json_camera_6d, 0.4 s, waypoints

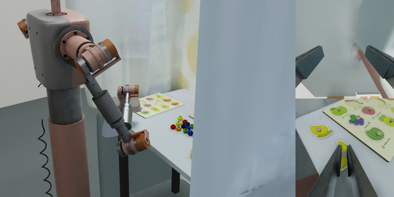R -100 76 1967, 9 38 92, 99 6 -12, 9. L -237 -150 2331, -3 93 38, 56 33 -76, 78. Camera 860, 0 -92 -39
{"right": {"position": [-0.100, 0.076, 1.967], "rotation": [0.101, -0.924, 0.370, 0.991, 0.059, -0.123], "gripper": 0.009}, "left": {"position": [-0.237, -0.150, 2.331], "rotation": [0.831, -0.191, 0.522, 0.555, 0.328, -0.764], "gripper": 0.078}}

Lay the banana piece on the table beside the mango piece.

{"right": {"position": [-0.100, 0.079, 1.969], "rotation": [0.094, -0.925, 0.368, 0.991, 0.052, -0.123], "gripper": 0.028}, "left": {"position": [-0.237, -0.150, 2.331], "rotation": [0.831, -0.191, 0.522, 0.555, 0.328, -0.764], "gripper": 0.078}}
